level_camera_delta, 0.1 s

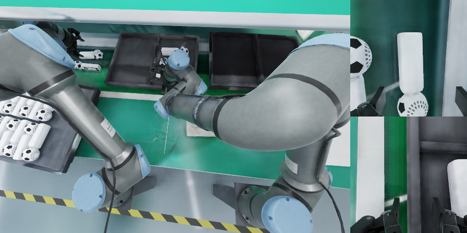R -102 730 472, -32 92 22, 12 -19 97, 46. L -598 678 722, 5 92 40, 10 -40 91, 88. Camera 760, -5 93 37, 100 5 0

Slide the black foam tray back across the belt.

R498508501499500499501 L500500500500500500499
